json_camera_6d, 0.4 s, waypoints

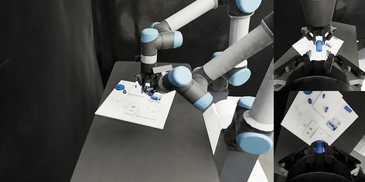R 57 -17 1143, 0 84 55, 93 -20 30, 31. L 83 -2 1066, -27 18 95, 93 -19 30, 58. Camera 771, 0 -84 -55
{"right": {"position": [0.057, -0.017, 1.143], "rotation": [-0.359, -0.513, 0.779, 0.933, -0.196, 0.301], "gripper": 0.031}, "left": {"position": [0.083, -0.002, 1.066], "rotation": [-0.234, -0.965, 0.118, 0.934, -0.189, 0.304], "gripper": 0.058}}

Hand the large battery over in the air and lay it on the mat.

{"right": {"position": [0.056, -0.018, 1.142], "rotation": [-0.360, -0.513, 0.779, 0.933, -0.196, 0.302], "gripper": 0.000}, "left": {"position": [0.069, 0.006, 1.114], "rotation": [-0.234, -0.965, 0.119, 0.934, -0.189, 0.303], "gripper": 0.058}}
